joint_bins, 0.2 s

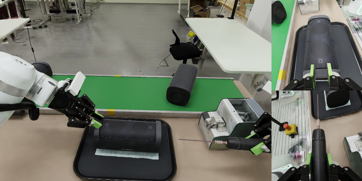R joints 16 -52 -35 -165 15 107 -88, 253 -342 143, -11 66 -74, 96 -11 -24, 37. L joints -8 -17 -9 -150 -72 124 129, 368 121 115, -6 -78 -63, -100 8 0, 30. Camera -51 -4 576, 79 -1 -62, 0 -100 1

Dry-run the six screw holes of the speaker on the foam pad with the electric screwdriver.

127 129 118 121 115 135 103 1 128 128 128 128 128 128 128 87
